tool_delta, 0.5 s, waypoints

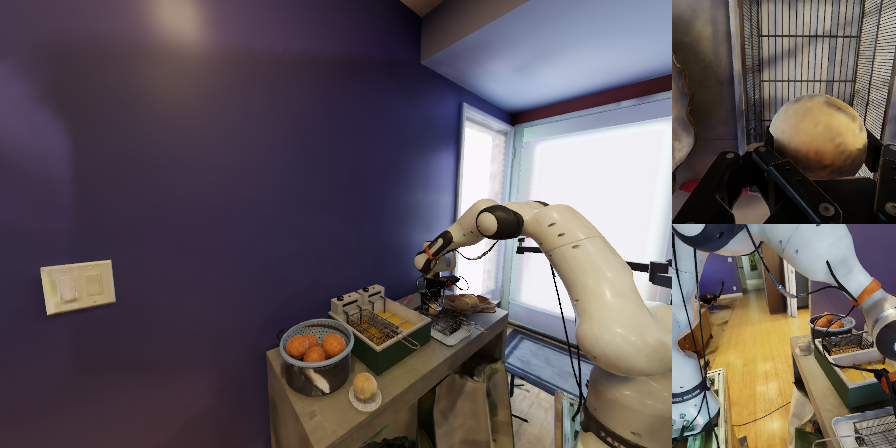R 474 566 1053, 2 100 -2, -83 1 -55, 69. Camera 637, 0 12 99, 100 1 0

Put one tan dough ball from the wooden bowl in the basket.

R494502533499497499461
